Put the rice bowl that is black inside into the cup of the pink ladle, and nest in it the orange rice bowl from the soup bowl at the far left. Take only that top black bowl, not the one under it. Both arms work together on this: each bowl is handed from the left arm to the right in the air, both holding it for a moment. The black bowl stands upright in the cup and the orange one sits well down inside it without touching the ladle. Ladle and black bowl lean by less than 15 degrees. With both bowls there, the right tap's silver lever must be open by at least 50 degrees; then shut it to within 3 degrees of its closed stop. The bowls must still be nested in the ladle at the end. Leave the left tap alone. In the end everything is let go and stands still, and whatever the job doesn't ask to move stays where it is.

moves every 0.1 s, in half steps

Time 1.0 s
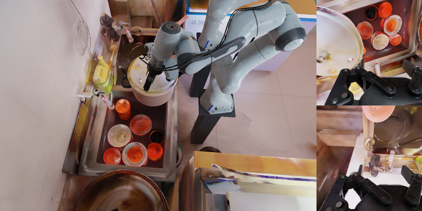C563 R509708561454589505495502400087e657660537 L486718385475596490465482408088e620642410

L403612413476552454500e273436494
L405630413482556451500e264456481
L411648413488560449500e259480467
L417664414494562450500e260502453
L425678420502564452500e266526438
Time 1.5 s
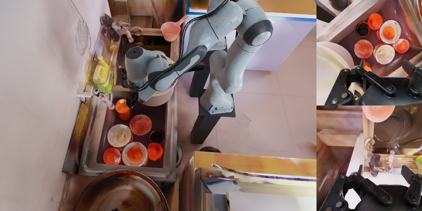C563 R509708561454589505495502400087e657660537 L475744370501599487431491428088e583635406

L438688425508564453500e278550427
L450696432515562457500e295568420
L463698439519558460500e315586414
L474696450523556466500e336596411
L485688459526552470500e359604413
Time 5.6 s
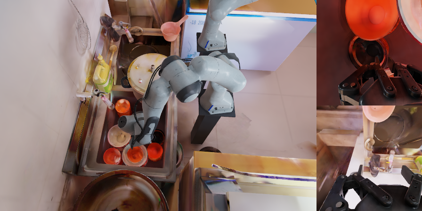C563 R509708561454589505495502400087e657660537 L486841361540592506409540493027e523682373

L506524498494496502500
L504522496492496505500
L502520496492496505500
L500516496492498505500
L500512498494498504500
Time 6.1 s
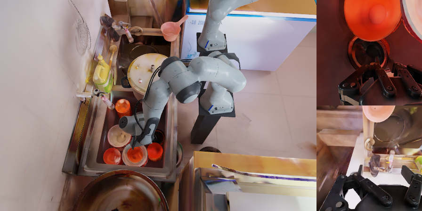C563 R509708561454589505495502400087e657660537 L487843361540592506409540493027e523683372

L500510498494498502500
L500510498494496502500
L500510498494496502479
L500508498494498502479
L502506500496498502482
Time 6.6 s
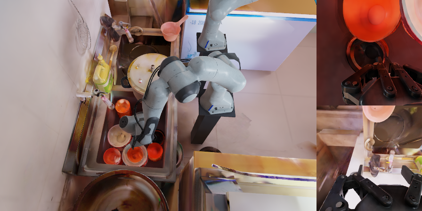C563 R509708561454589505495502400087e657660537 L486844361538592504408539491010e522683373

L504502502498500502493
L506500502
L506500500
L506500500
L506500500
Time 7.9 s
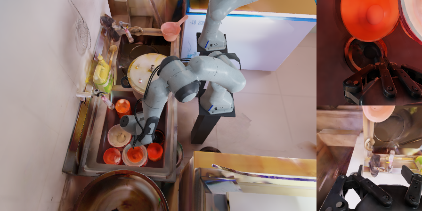C563 R509708561454589505495502400087e657660537 L485845361537593504408537491007e522683374

L514510501
L514510501
L514510501
L514510501
L514510501
L514510501
L514510501
L514510501
L514510501502500496493
L514510501502500496493
L514510501502500496493
L514510501
L514510501
L514510501
L514510501
L514510501
L514510501
L512498503
L510484505
L507454509
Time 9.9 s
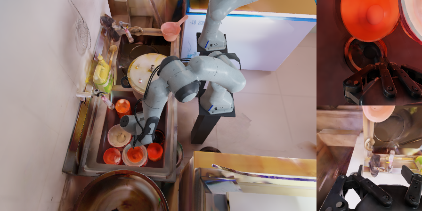C563 R509708561454589505495502400087e657660537 L486845361537593504408537491007e522683374

L505426514
L503424514
L497404514502496496493
L493390515502494496493
L491380517502492498493
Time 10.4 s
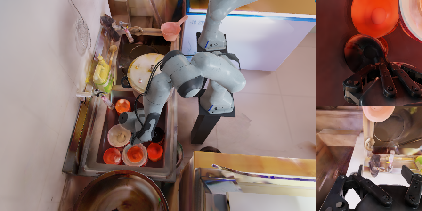C563 R509708561454589505495502400087e657660537 L485835361537593502408537490007e525676376

L495398516504492498493
L495394516506488498493
L495392514506484498493
L493386513506480498493
L495404510506484498493
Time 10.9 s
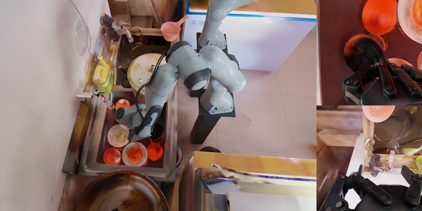C563 R509708561454589505495502400087e657660537 L482819361537593504408537483007e531666379

L493400511508484497493
L493396513508482497493
L491386513508478497493
L491404513506482498493
L489398513506482500493
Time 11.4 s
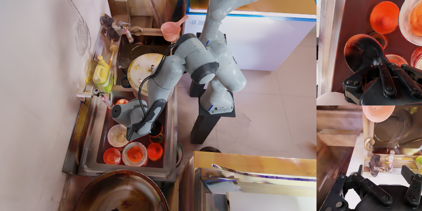C563 R509708561454589505495502400087e657660537 L481805361536593507411537474007e537658381

L487394515508482499493
L487386515508480499493
L489404513508484499493
L485400511508484499493
L483396513508482499493
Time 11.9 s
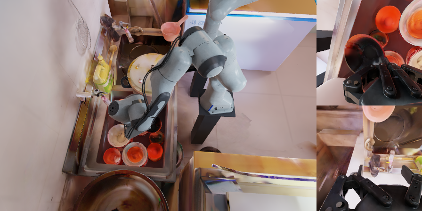C563 R509708561454589505495502400087e657660537 L479791360535593511414537465007e543652384

L481386514508480499493
L483404513508484499493
L483398513508484499493
L481396514508482499493
L479386514510480499493
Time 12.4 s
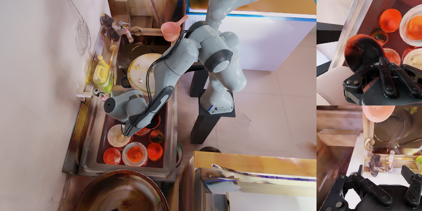C563 R509708561454589505495502400087e657660537 L477776360534593514418537456007e548648387

L481404514508486501493
R495500484498500498500 L483400513508486501493
R491498467496500496500 L483396515508484501493
R486498451494500494500 L481384518510480499493
R488496453494500494500 L483402515510484501493
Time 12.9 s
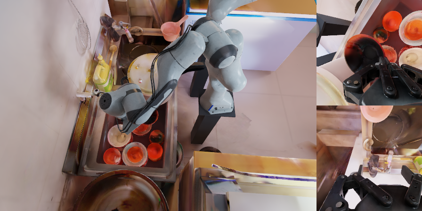C563 R509709558455589504495502400087e656660538 L475761360532593517423536448007e553645389

R486492449491502493492 L483398515510484501493
R484490445489502491492 L483396515510484501493
R483488437489502489494 L483386517510482501493
R486490449491502491500 L483404517508486501493
R486490447491502489500 L486400521508484501493
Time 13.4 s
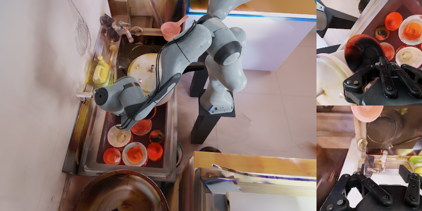C563 R506708550457590501495499400079e653657539 L473747360530593520428536440007e556643391

R487490443489502489500 L486396529510482501493
R485488437489502489500 L487386533510480501493
R488488447489502491500 L488404529510484501493
R488490445489502489492 L491402539508482501493
R487490441489502489492 L494402551510478501493
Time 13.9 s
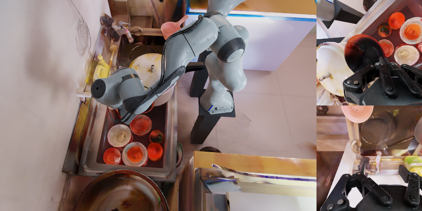C563 R504708542461592497495494400074e649653541 L471733363527593524436536432007e559641393

R487490435489500487493 L495396563510476501493
R482488421487500485500 L496398577508476503493
R479488411487502485500 L499402588508476503493
R482488429489502487500 L500424574508484501493
R482488425489502487492 L506438580508484501493
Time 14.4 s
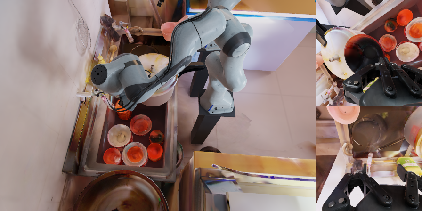C563 R501707530466593491495489401070e643648542 L470720372522593528447536423007e565639398

R480488421487502485492 L511448587508482501493
R479488409485502483490 L516454601508480501493
R476488402484502481500 L519456611508480501493
R474488398484502481492 L521462615506480504493
R472488398484502481495 L521470615506480504493
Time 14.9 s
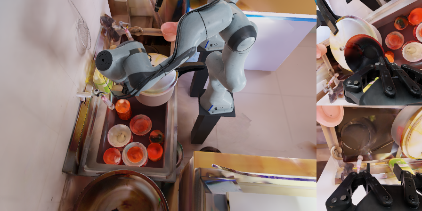C563 R497706515472595484494482402056e634643543 L472715388520593532459538417007e571636403

R472488398484502481492 L521478613504480506493
R474486398484502481500 L519482611504482506493
R474486398484502481493 L519486609505482508493
R474486398484502481500 L517486609505482508493
R474486398484500481493 L517486609505482508493
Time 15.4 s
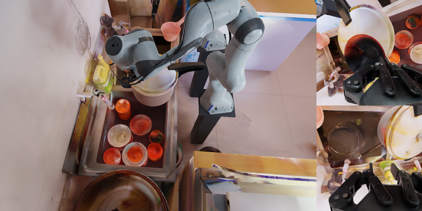C563 R492706498479595476493474404046e623638542 L476715405516593534470537412007e580635410

R474488398486500481500 L519484609504482506493
R474488398486502481491 L519484611504482506493
R474486398484502481495 L517484609505482508493
R480488423489502485500 L510484581505488508493
R482488431489502485500 L510484575505488508493
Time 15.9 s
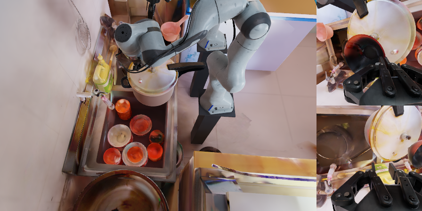C563 R488705482486594469491468406037e611636540 L479716421512593535479537409007e588635415

R485488437491502487500 L508482570504490506493
R489486437489502487500 L506482570504490506493
R492488446491502489500 L503482560504494506493
R494488452493502489492 L502482554504494506493
R495488458493502489492 L502480550507494508493
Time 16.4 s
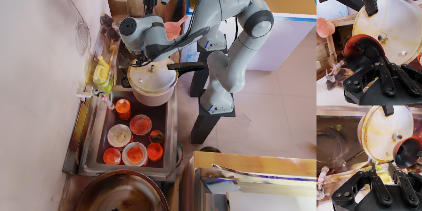C563 R485705474489593466490465407032e605635539 L480716429509593535485536408007e592635418

R497488462493502489494 L500480548507496508493
R497488464493500491500 L500480546506496506493
R497490466495500490500 L499480544504498506493
R499490468495502490500 L498480544504498506493
R499490468495502490500 L498480544504498506493
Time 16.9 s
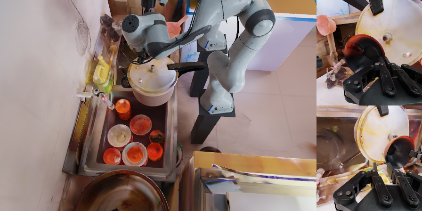C563 R484704470492593464489463408029e601635538 L481716433508593535487536408007e594635419

R500490470495502492500 L497480542506498506493
R502490476495502492500 L497480536506500506493
R503490482495502492500 L496480530507500508493
R505490486498502494500 L496480526507500508493
R505490488498502494500 L496480526506500506493
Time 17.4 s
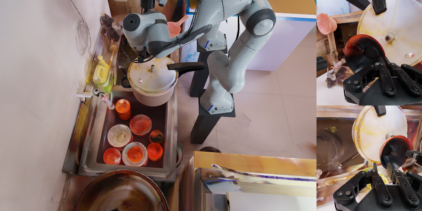C563 R483704468492593463489462408029e599635538 L482716435507593535489536407007e595635420

R505490488498502494500 L496480526506502506493
R505490490498502494500 L494480527506502506493
R505492490 L496482520504502506493
R501494492 L497486512
R502498496 L496492504
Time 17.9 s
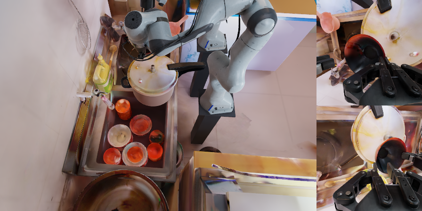C563 R484703467494592462487462408029e599635538 L481714438505593538488538408007e597636421

L496496500
L496500498
L498502496
L498502496
L498502498
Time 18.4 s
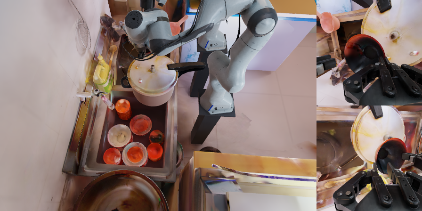C563 R484703466495592462487462409029e599635538 L481713438505593538487538408007e597636421

hold
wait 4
R502520496502500502500
R503536490502500504500
R503546488502500506500
R499552486503500508500
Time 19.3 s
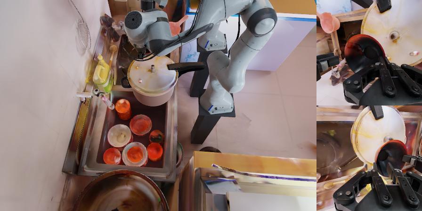C563 R485706465495593463488462408029e598635538 L481714438505592538487538408007e597636421

R497548488503502508500
R495542492503502508500
R494532496503502508500
R492528497500502506500
R492526497500502506500
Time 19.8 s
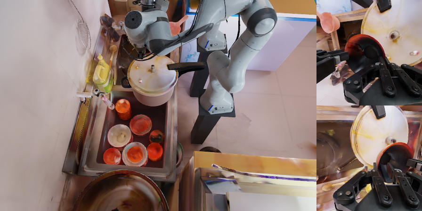C563 R485711463494593463488463408029e597635537 L481714438505592538487538408007e597636421

R492524497500502506500
R494522496500502506500
R494522496500502506500
R494520496500502506500
R494518496500502506500
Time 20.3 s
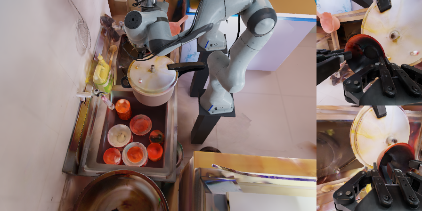C563 R485714462494593463488463408029e597635537 L481714438505592538487538408007e596636421

R494516498500502506500
R494514498500502506500
R494512500500502506471
R494510500500502506471
R494510500500502506473
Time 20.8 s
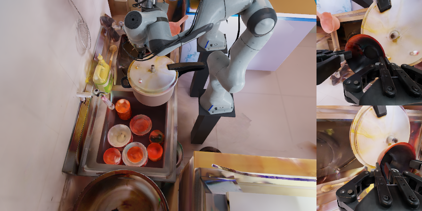C563 R485714462493593463488463408013e596635537 L481714437505592538487538408007e596636421

R496510500500500504483
R500504498500500504491 L502500506
R500504498500498504491 L502500506
R502504498502498504492 L502500506
R504502498 L502498506
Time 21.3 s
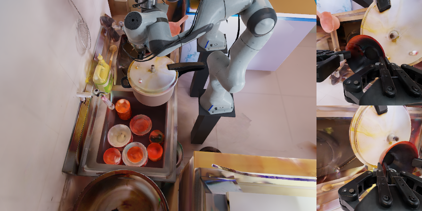C563 R484715463492593463487462408008e596635537 L481714437505592538488538408007e596636421

R504500498 L502498506
R506500498 L502498506
R506500498 L502498506
R506500498 L502498506
R506500498 L502498506
R506500498 L502498504
R506500498 L502498504
R506500498 L502498504
R506500498 L502498504
R506500498 L502498504
R506500498 L502498504
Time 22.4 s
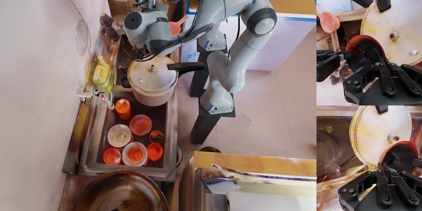C563 R484715463491593464488463408008e597635537 L481714437505592538488538408007e596636421

R506500498 L502498504500502500520
R506500498 L502498504500502500520
R506500498 L502498504500502500519
L500500498500500500509
R495496510 L501502490
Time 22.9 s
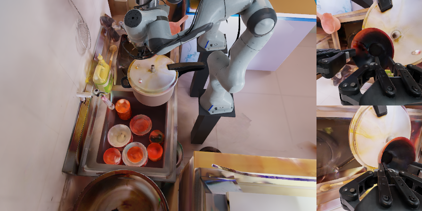C563 R485716461492593464489463408004e597635537 L481713439505592538485538409027e596636421

R491496513 L501504488
R491496513 L501504488
R493496513 L501504490
R495496508 L501504492
R498496504 L502504496
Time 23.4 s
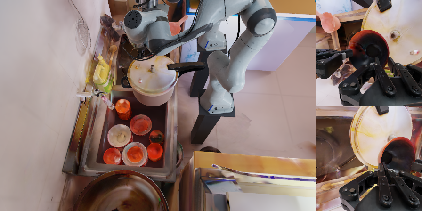C563 R484716462491593464488463408004e597635537 L481713438505592538487538409027e596636421

R500496500 L502504498
R502496498 L501478484
R502496498 L497454468500504500500
L487458443498514500500
L480470421496522500500
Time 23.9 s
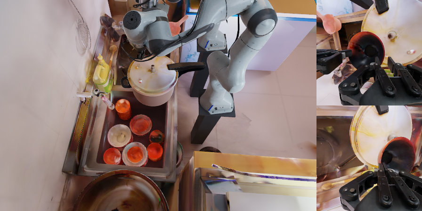C563 R484715462491593464488463408004e597635537 L481709433506592539485539409027e595636419

R510504523 L473498410496530500500
R518508551 L466518406496534500500
R526512576 L465530409498536498500
R533518592 L465534411498536498500
R542520595 L465534411496538498500
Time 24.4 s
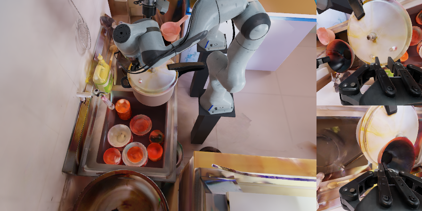C563 R485716471491593465489465407004e600635538 L478712418511592537470539413027e587635414

R545520593 L465534411496538498500
R549522588 L465534412496538498500
R549522586 L465536412496538500500
R549524584494500498496 L465540414496538500500
R549526584494498498496 L465542414496540500500
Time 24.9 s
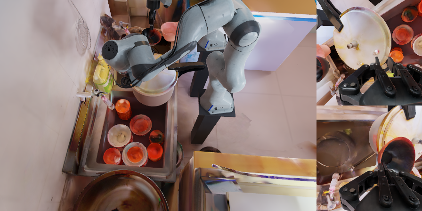C563 R491720490492594467489466407004e610635542 L472721401519593532449537422027e574636407

R547526583 L467544416496540498500
R547528581 L467546416498540498500
R546530579496498500496 L467550418498540498500
R546532579 L465554418498540498500
R547534581500498500496 L466556420496540498500
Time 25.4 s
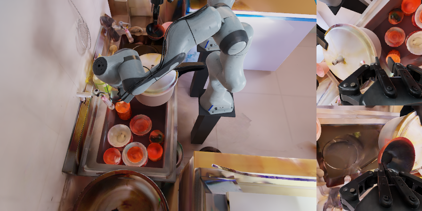C563 R497725506493594466489466407004e618637544 L469731386526593527433537436027e563639399

R545536583502496502496 L466558422496540498500
R545538585 L464562425496540500500
R545538583502496502496 L464564427496540500500
R545540583502494500496 L462568427496538502500
R545542581504494500496 L460572429496538502500
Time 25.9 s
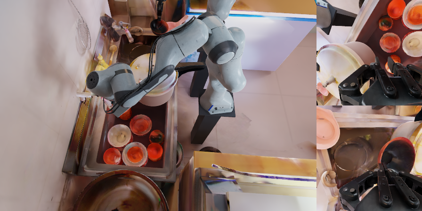C563 R503731522494595468490468406004e623639544 L466743374533592520421539453027e553644393

R544544579504494500496 L458574431496538504500
R544546579504494500496 L458576431496540504500
R544546577504494502496 L461578435496540504500
R544548577504494502496 L461580435496538502500
R542548575504494502496 L461582439496538502500
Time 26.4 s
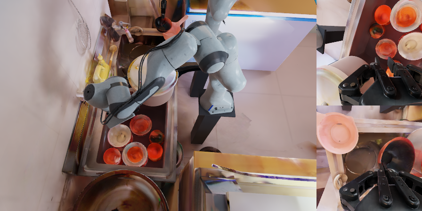C563 R510739537496596472493471404004e626639544 L463758363537592513413539471027e544651387

R540550573504494502496 L461584441496538502500
R538550573504494504496 L461586443496538504500
R534552574506494504496 L462586445496538504500
R532554574506494506496 L464586447496538502500
R530554574506494506496 L464586449496538502500
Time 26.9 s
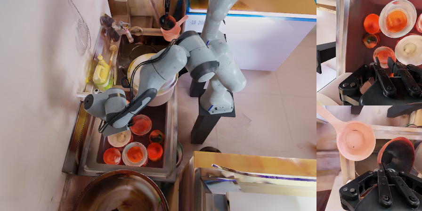C563 R517747552499597475496475403004e627640543 L460774354539592505409539490027e536658382

R530556574506494506496 L464588449496538502500
R530556574506494506496 L462588449496538504500
R528558574506494504496 L462588449496538504495
R528560576506492504496 L462588451496538502495
R526558574506492504496 L462588451496538502500
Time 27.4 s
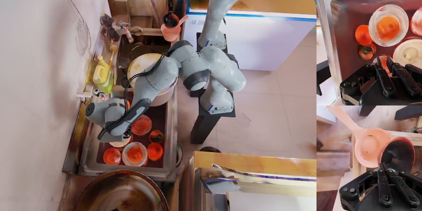C563 R523755566500598479499479402004e626639543 L457790346540592497409540509021e530667378

R524558572506494504496 L462588451496538502500
R516544549506496504496 L465564463496528504500
R506530528504496504496 L465558467496526504500
R499520510 L465550469496526504500
R496514504 L467546468496526504500
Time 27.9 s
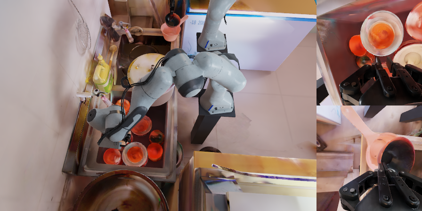C563 R526760573500598481501481402004e622638543 L455802341539592493411540522021e526675375

R496512502 L470536474496522502500
R496512502 L472534476496518502500
R498510502 L472530478496518504500
R500508500 L472528480494516504500
R500504500 L472524482494516504500
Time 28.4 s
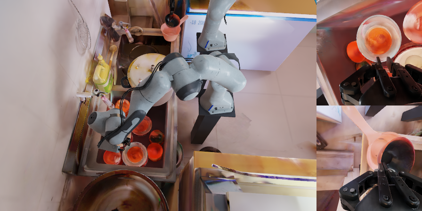C563 R526761573499598482502482402004e622638544 L454808338539592490413540530021e524679374

L475522484494514504500
L475520484494514504500
L475520484494514502500
L475518484496514502500
L475514488496512504500
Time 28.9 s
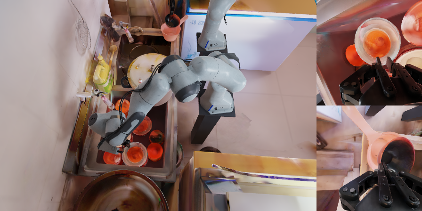C563 R526762573499598482502482402004e622638544 L453812336538592489415540534021e523682373

L477510490494510504500
L479506492494508504500
L479502492494508504500
L479502494494508504500
L479502494494508502500
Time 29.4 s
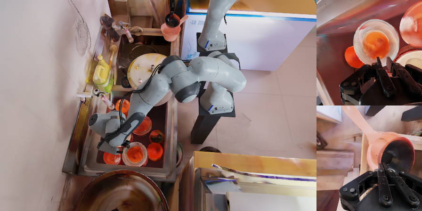C563 R526762573499598482502482402004e622638544 L452812335537592487415539535021e522683373

L484502495496506502500
L488502497
L494502498
hold
hold
